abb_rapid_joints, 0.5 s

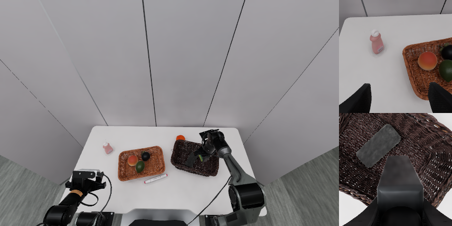R joints 8 91 -72 -2 66 -8, 324 -260 200, 12 1 -99, 32 -95 3, 32. L joints -2 23 -32 2 52 -2, 170 308 281, 79 1 -62, 0 -100 -2, 64. Camera -64 -50 1000, 66 0 -75, 1 -100 1
T_ROB_R: MoveAbsJ [7.7,91.0,-72.1,-2.5,66.3,-8.3], vmax, fine, tool0;
T_ROB_R: g_MoveTo 32.5;
T_ROB_L: MoveAbsJ [-1.9,23.0,-31.7,1.6,52.0,-1.9], vmax, fine, tool0;
T_ROB_L: g_MoveTo 64.5;

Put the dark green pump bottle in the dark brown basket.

T_ROB_R: MoveAbsJ [2.7,102.3,-71.9,-1.9,61.1,-16.8], vmax, fine, tool0;
T_ROB_R: g_MoveTo 0.0;
T_ROB_L: g_MoveTo 64.6;
